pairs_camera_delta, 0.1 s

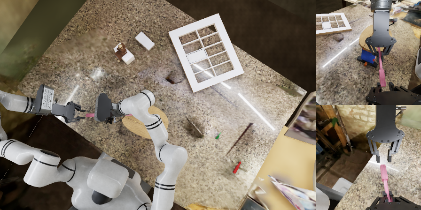R -235 45 962, -57 18 80, 1 -97 23, 8. L -329 40 948, 65 18 74, -2 97 -22, 25. Camera 1163, 1 -11 -99

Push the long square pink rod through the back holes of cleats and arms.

R: position x=+0 y=+0 z=+0 grip=-8 | L: position x=+5 y=+1 z=+4 rotation rx=+0.1 ry=-0.8 rz=+0.1 grip=+1
